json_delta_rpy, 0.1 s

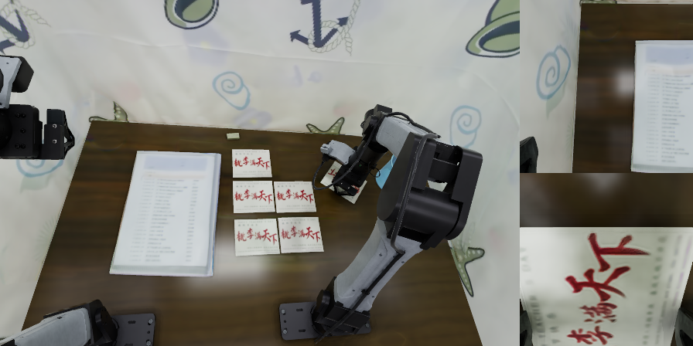R 340 -355 13, 1 0 -100, 78 -63 1, 89. L 269 276 309, 46 1 -89, 0 -100 -2, 98. Camera -3 -5 706, 47 -14 -87, -7 -99 12

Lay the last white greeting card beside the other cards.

{"right": {"position": {"x": 5.6, "y": 8.5, "z": 11.6}, "rotation": {"roll": -0.2, "pitch": -0.7, "yaw": 2.7}, "grip": 0.83}}
